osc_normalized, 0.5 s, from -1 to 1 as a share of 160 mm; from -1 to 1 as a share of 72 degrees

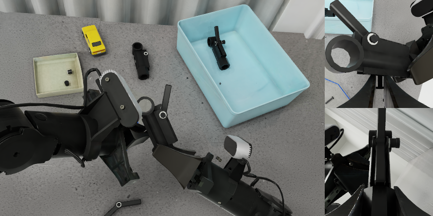R 194 -61 239, 43 87 25, 55 -3 -83, 30. L 215 -16 261, 33 -68 -65, -90 -43 0, 7. Camera 0 -3 714, 50 -10 -86, -2 -99 11

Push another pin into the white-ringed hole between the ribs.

[-0.002, 0.002, -0.001, 0.000, 0.000, 0.000, 1.00, -0.014, 0.039, -0.028, 0.008, -0.006, -0.010, 0.66]
